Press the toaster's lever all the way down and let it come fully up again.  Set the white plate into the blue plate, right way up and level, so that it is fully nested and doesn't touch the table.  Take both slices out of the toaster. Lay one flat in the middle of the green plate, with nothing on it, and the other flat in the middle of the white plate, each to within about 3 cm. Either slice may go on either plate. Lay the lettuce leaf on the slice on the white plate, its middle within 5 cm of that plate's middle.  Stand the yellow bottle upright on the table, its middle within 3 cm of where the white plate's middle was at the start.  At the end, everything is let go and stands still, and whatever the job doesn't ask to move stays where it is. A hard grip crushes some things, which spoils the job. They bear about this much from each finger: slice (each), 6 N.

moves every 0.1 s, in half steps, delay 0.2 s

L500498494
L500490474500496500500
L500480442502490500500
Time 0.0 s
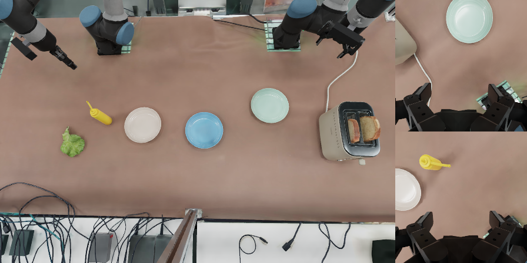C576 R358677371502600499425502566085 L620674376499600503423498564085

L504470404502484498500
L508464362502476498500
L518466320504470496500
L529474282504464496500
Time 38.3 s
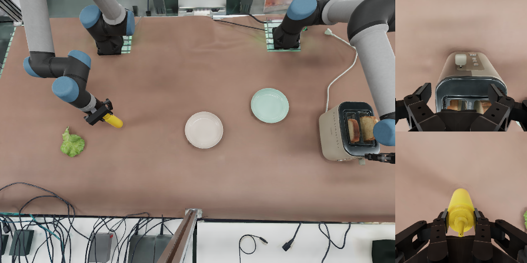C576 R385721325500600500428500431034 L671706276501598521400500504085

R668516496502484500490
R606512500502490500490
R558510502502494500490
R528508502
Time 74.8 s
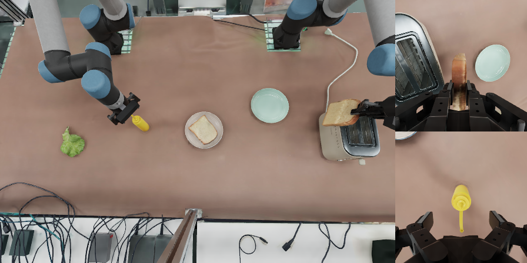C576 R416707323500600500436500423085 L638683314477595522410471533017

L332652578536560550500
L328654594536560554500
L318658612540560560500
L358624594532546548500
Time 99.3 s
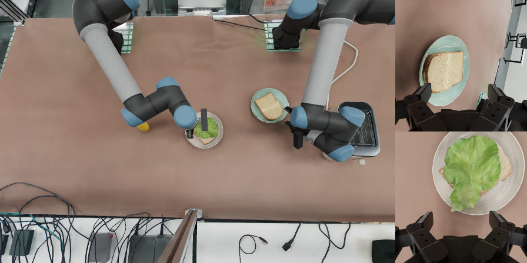C576 R482729319498598521504521402085 L594729329459557571472418550085

hold
hold
hold
hold
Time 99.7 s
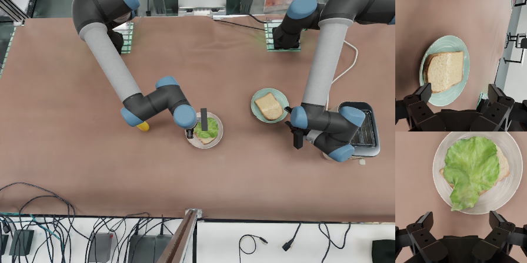C576 R482728319499598521505521402085 L594729329459557571472418550085

hold
hold
hold
hold
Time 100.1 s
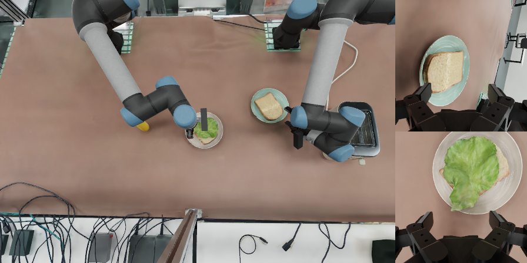C576 R482728318499598521505521402085 L594729329459557571472418550085

hold
hold
hold
hold
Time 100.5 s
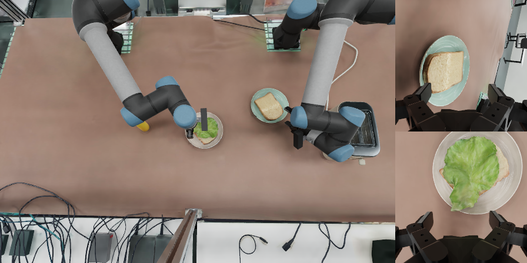C576 R482728318499598521505521402085 L594729329459557571472418550085

hold
hold
hold
hold
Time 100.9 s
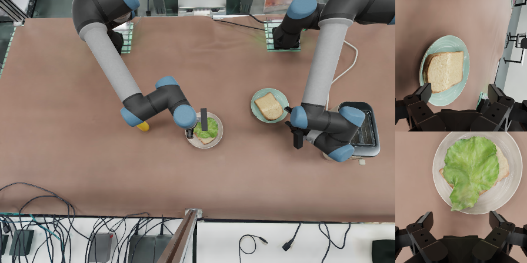C576 R482728318499598521505521402085 L594729329459557571472418550085

done
